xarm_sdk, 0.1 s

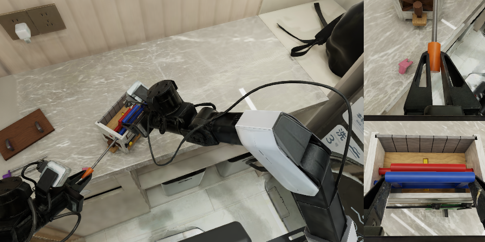R 462 18 126, 68 52 -52, 63 -78 4, 87. L 340 181 92, 60 -60 -52, -73 -68 -6, 14. Camera 81 10 675, 49 -16 -85, -31 -95 0
right.set_servo_cartesian([461.9, 17.5, 125.8, 175.1, -58.8, 43.2])
right.set_gripper_position(734)
left.set_servo_cartesian([340.3, 180.7, 91.6, -173.7, -58.1, -52.6])
left.set_gripper_position(120)

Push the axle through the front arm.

right.set_servo_cartesian([453.3, 28.6, 124.8, 177.8, -58.7, 42.7])
right.set_gripper_position(388)
left.set_servo_cartesian([344.2, 170.4, 97.4, -173.4, -59.5, -54.2])
left.set_gripper_position(0)
